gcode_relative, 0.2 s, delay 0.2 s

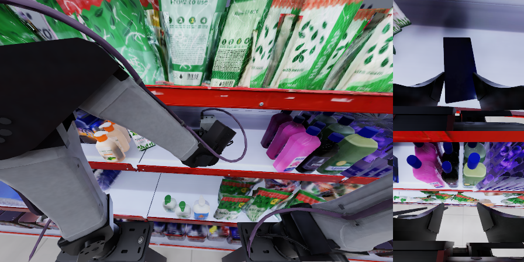R 103 -513 213, 83 0 -56, -1 -100 -1, 87. L 308 -38 59, 91 0 -41, 1 -100 2, 75. Camera -55 4 417, 79 -1 -61, 0 -100 1

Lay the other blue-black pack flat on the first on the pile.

T2 G91 G1 X3.4 Y-7.1 Z8.3 A5.8 B0.3 C-0.6 S66.2
